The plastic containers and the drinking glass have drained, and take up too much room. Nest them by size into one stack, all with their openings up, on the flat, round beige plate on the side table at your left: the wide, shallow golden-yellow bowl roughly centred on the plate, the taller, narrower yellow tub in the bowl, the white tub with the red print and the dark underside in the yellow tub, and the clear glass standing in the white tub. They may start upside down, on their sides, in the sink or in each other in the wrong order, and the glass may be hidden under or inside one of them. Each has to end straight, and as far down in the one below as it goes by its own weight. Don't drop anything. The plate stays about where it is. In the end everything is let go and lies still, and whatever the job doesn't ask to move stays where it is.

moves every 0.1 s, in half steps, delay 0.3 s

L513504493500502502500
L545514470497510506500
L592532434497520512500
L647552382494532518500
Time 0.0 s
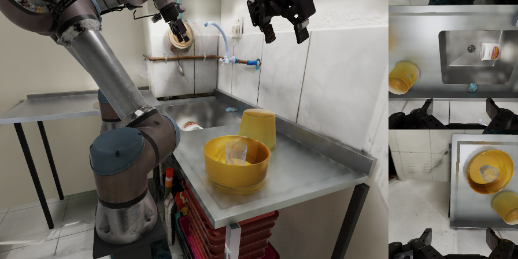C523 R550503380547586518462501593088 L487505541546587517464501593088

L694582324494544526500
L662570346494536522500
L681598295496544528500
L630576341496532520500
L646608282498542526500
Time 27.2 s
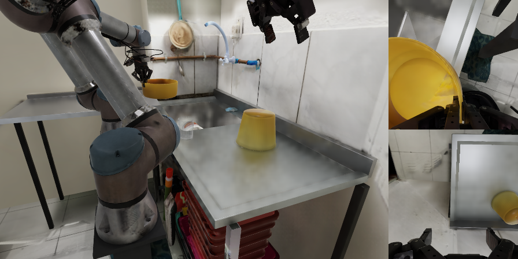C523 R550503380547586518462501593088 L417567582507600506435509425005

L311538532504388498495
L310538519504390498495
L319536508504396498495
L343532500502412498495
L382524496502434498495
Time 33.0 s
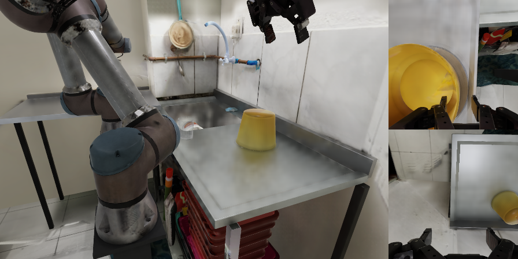C523 R550503380547586518462501593088 L366572591499599513536513407044

R510504503500496500500
R533518513498484500500
R570540530494466497500
R612572556490444495500
R647610591488424495500
R669652635487404493500
R634632618489422493500
R631666656489410491500
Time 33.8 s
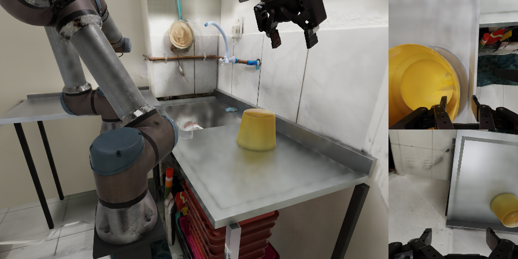C523 R560508384545586523448504585088 L366572591499599513536513407044

R615700695489402489500
R586666664491420491500
R569702701491410487500
R541654652493434491500
R524690687493422489500
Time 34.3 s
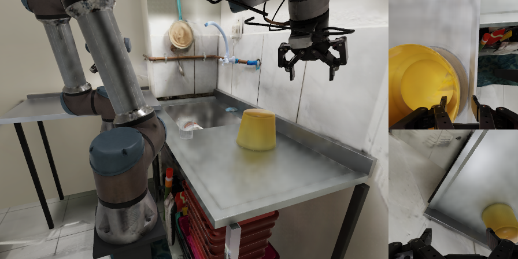C523 R581532406534587536415512552088 L366572591499599513536513407044

R509646643495442492500
R491680674495430490500
R467700692495424488500
R466664656497438490500
R450670658497438490500
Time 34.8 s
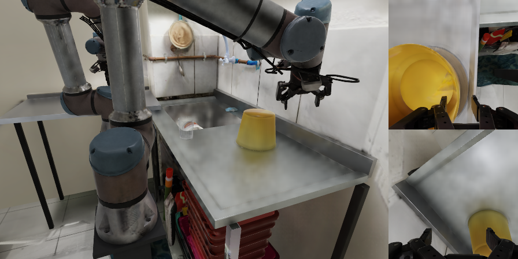C523 R587557431524587544403518517088 L366572591499599513536513407044

R444654638499444492500
R448628612499454492500
R459590579501468494500
R474556548500480496500
R484530525500490498500
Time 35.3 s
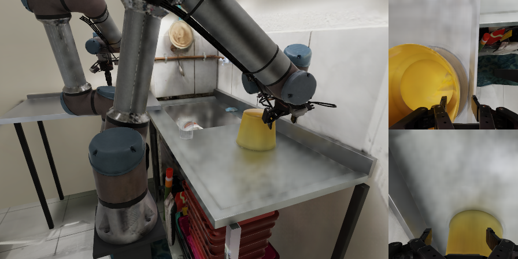C523 R581583455513586549404524484088 L366572591499599513536513407044

R491516513
R495508506
R496506504
R498504502
hold
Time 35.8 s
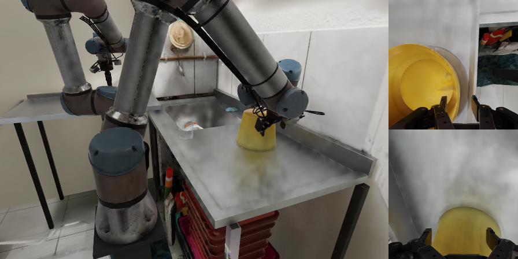C523 R578589460511586550406525477088 L366572591499599513536513407044

hold
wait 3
L544494504502512498500
L622484505509534491500
L662480502511546489500
L645484499509540489500
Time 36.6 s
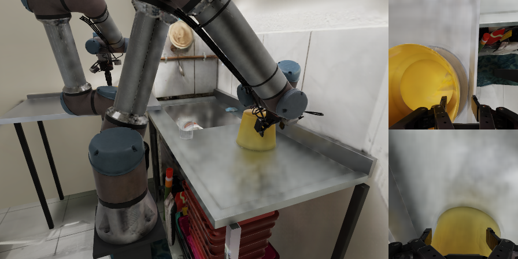C523 R577590461510586550406525476088 L366572591499599513535513407044

L603488497507530493500
L560494497504518496500
L530498499502510498500
L514500499
L506500501
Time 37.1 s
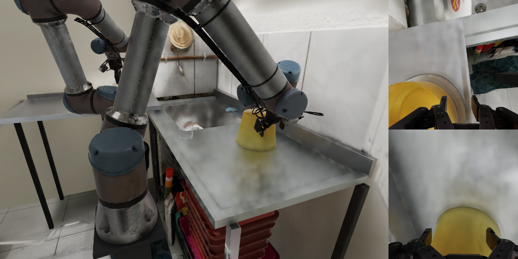C523 R577590461510586550406525476088 L385570591506598517519516403044

hold
hold
hold
L506500503
L525502514500504498500
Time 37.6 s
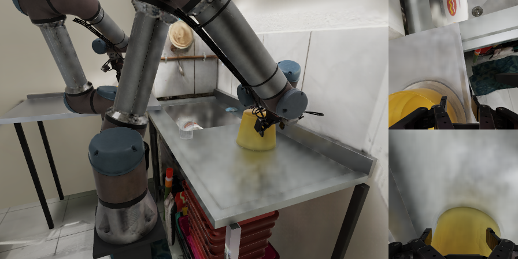C523 R577590461510586550406525476088 L387569591507598518516516403044

L556504529502510496500
L598506545505518494500
L645506561505526492500
L693508569507534491500
L741510567507540489500
L698508550505532490500
L734512537505538488500
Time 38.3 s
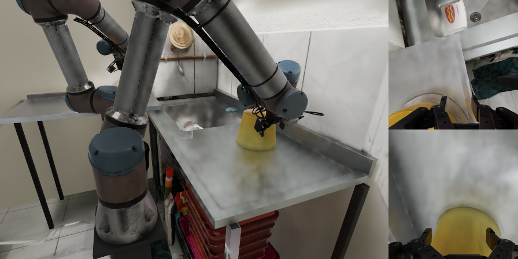C523 R577590461511586550406525476088 L400570597511598518508518402044

L769516518505542486500
L722512510505536488500
L764516487503542486500
L801522456501548484500
L745518457501538486500
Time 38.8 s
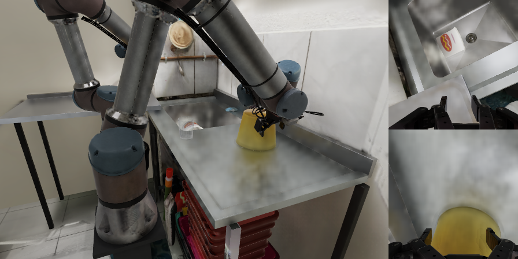C523 R577590461511586550406525476088 L435573604520596518489521403044

L784524421499546484500
L709518434501534488500
L748522395499540486500
L686516414499530490500
L728524370497538488500
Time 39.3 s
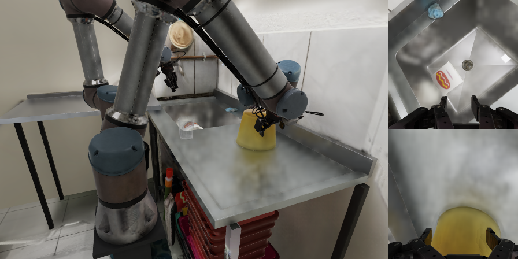C523 R577590461511586550406525476088 L474576597531594513470523408044

L674518395497530492500
L710526346495538488500
L659520377497530492500
L690526328495538490500
L704532283493544487500
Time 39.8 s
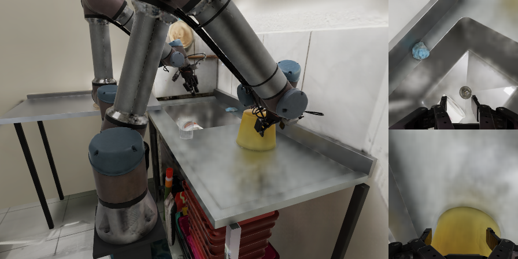C523 R577590461511586550406525476088 L505579581538592506455524414044

L667526316493536489500
L670530280491540489500
L619522334495528492500
L620526304493532491500
L615528283493534491500
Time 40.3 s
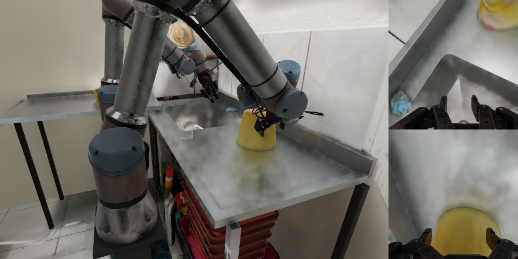C523 R577590461511586550406525476088 L533583554543590495440525424044

L609530267491536491500
L583524315493530493500
L567522327492526495500
L551518354494522495500
L538514383494518497500
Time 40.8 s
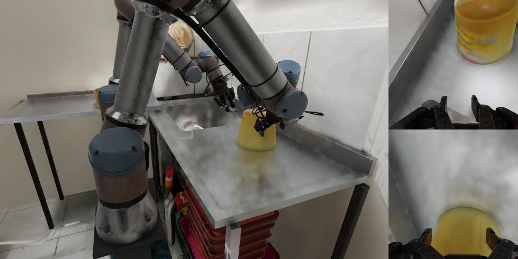C523 R577590461511586550406525476088 L550587523545588483428525435044

L525510420496512498500
L514506451498506498500
L508504475
L505502488
L502502496
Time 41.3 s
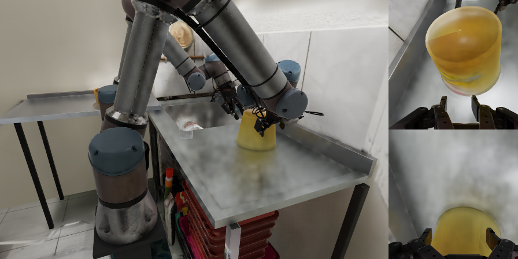C523 R577590461511586550406525476088 L556590505545586477423525442044

hold
hold
hold
hold
hold
